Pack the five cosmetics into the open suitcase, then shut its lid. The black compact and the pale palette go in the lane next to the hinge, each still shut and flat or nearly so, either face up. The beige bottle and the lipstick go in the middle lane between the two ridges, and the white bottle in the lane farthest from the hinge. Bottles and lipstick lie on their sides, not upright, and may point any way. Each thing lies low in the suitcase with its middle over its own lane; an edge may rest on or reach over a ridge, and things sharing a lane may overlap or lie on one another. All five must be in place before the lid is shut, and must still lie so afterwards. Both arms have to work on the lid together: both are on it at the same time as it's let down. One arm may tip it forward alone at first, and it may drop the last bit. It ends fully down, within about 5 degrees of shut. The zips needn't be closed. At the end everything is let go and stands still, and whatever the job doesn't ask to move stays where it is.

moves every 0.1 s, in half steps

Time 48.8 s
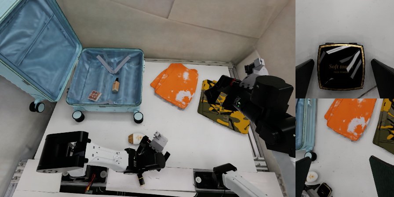C557 R570623338484544588595532501095 L515708306545568559579501438092

L494504498500500504462
L494504498500500504462
L494504498500500504471
L494504500500500504485
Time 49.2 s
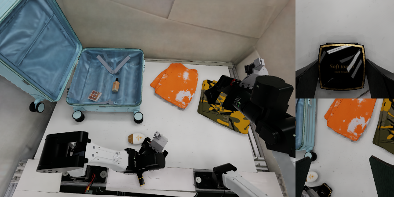C557 R570623338484544588595532501095 L515708305545568558579501438070

L494504500500500504485
L494504500500500504485
L494490500
L496476500
L496438502
L496400504
L501348512502492496490
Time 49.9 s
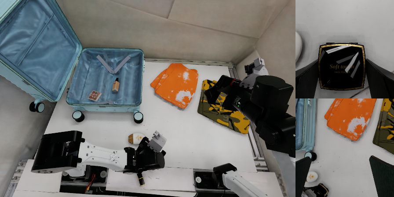C557 R570623338484544588595532501095 L510705305538572558578508438070

L515302519503486484490
L502296544503472478490
L473316569505458480490
L427364611505434486490
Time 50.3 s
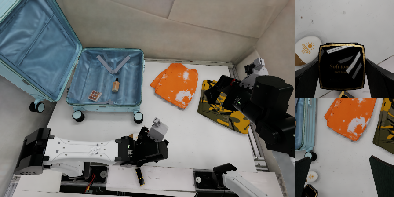C557 R570623338484544588595532501095 L511682308538571560582504443070

L402394637507420488490
L389420651509408486490
L387428657513404481490
L393434659519402477490
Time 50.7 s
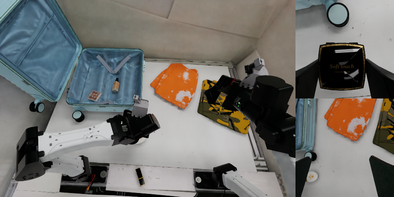C557 R570623338484544588595532501095 L490675330503572569599507487070

L397440663523402477490
L401450665525404479490
L401456667525406481490
L400454669529410483490
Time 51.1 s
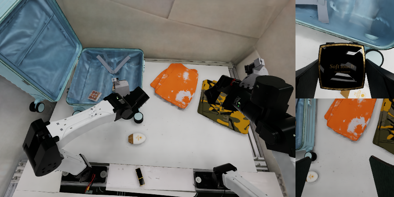C557 R570623338484544588595532501095 L472674352471571564593506535070

L398450673531414485490
L396448675531420487490
L392448679532424491490
L388450681532430493490
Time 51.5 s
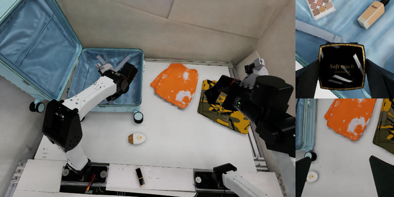C557 R570623338484544588595532501095 L455674375449570551572502569070

L386454679530434497490
L384472673528440499490
L384488669528444501490
L396530639524454503490
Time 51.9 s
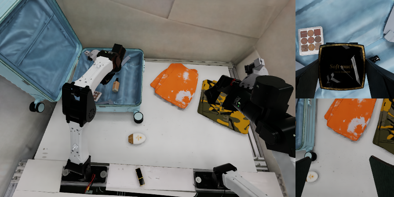C557 R570623338484544588595532501095 L439677401437568537549497587070

L409564612522464503490
L427574577518474505490
L441562569524480505490
L447530568532484505490
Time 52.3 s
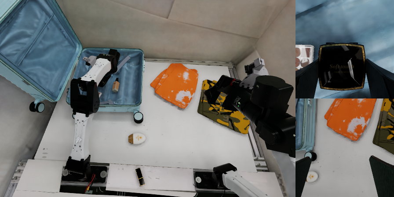C557 R570623338484544588595532501095 L429695407432569525539504592070

L447508562534484504490
L450494546532484505490
L456490536528486505490
L463490522524488505490
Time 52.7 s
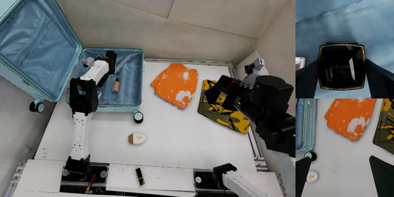C557 R570623338484544588595532501095 L425700411431567527534498594070

L466494512520492503490
L468492511518492503490
L468492511514492503490
L469490513512492505490
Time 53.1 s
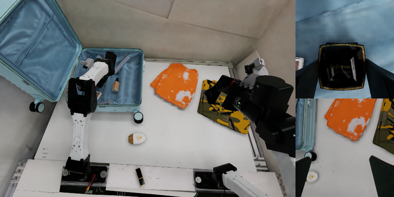C557 R570623338484544588595532501095 L425700411431567529534494594070

L468490511510492506490
L468490511510492506490
L468490511510492504490
L470490509510494504490
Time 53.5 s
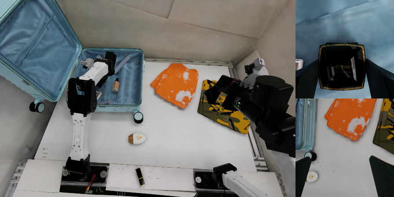C557 R570623338484544588595532501095 L423700411430565529533492594070

L474492507508494504490
L488492507
L508490506
L520488509
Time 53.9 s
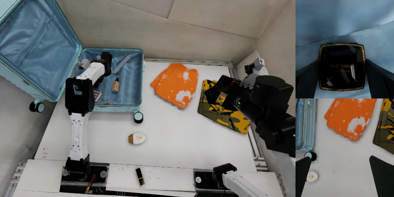C557 R570623338484544588595532501095 L418700411428564527529491595070

L522488509
L518488507
L516488507
L514488507
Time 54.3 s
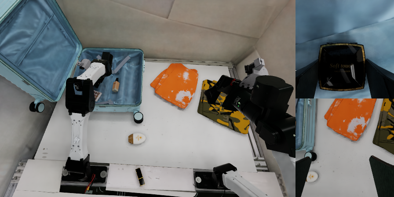C557 R570623338484544588595532501095 L418700411428564528529492595070

L510490508
L506490506
L502490506
L500490506
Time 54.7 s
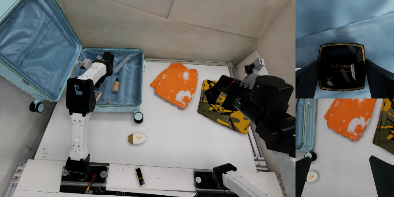C557 R570623338484544588595532501095 L420700411428563529530491595070

L498492504
L498494502
hold
hold
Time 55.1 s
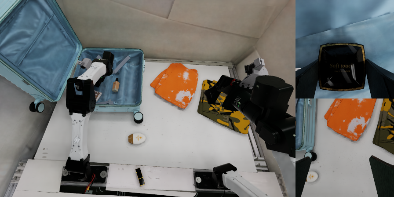C557 R570623338484544588595532501095 L420699412428563529530490595070

L498498500500500498515
L498498500500500500515
L500498500500500500514
hold
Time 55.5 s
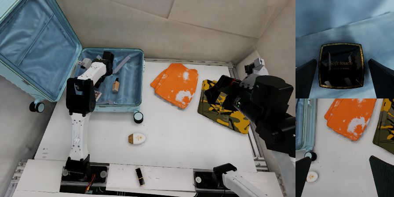C557 R570623338484544588595532501095 L420700412429564529530490595084

hold
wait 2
L502484500
L506472500
L514436497500504500500
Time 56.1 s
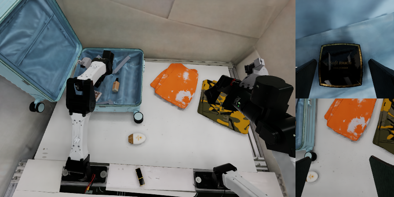C557 R570623338484544588595532501095 L420697412429564529530490595084

L522408493
L541374466498512500500
L561346443500518500500
L578352408496538502500
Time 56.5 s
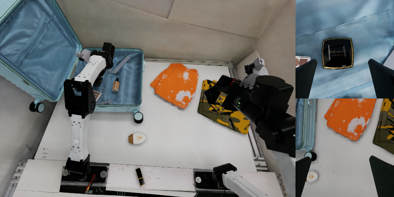C557 R570623338484544588595532501095 L426680410431563535535488593084

L587370392492556502500
L590426376486574507500
L595462390488584505500
L601500395490598506500
